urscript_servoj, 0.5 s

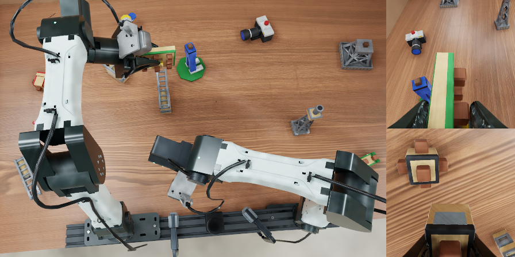R joints 69 98 73 -56 10 -88, 155 56 104, 23 10 -97, 39 90 19, 31. L joints 3 108 99 -71 61 90, 387 123 255, 15 -86 -49, -98 -7 -18, 27. Camera -4 50 883, 31 -1 -95, -7 -100 -1
servoj([1.2031, 1.7044, 1.2720, -0.9814, 0.1808, -1.5413]) # right
rq_move(172) # right
servoj([0.0541, 1.8907, 1.7327, -1.2429, 1.0726, 1.5659]) # left
rq_move(183) # left

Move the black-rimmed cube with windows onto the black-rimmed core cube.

servoj([1.1933, 1.7850, 1.3684, -1.1293, 0.0183, -1.5456]) # right
rq_move(213) # right
servoj([0.0576, 1.9086, 1.7354, -1.2408, 1.0474, 1.5641]) # left
rq_move(225) # left
